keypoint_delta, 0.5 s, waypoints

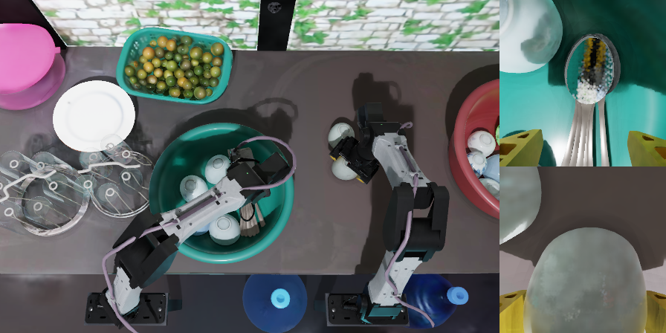R 279 1051 356, -12 99 3, 76 11 -64, 73. L -12 1013 285, -8 95 31, 97 1 23, 58. Camera 1084, 0 95 32, 100 0 0

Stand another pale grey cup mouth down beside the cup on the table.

R500499500484498515516503488 L503516495502497511493497509
